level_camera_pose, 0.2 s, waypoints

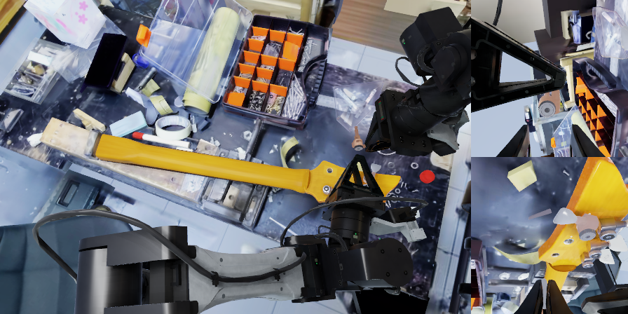R 186 557 222, -34 94 -7, -4 -9 -99, 5. L 150 547 180, 25 14 96, -17 98 -10, 29. Camera 721, -9 93 35, 100 10 0
R546639306466594493496491401005 L538637295525514596483598490029

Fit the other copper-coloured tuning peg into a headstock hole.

R546640306466594492496490401000 L539637295525514596485598490030
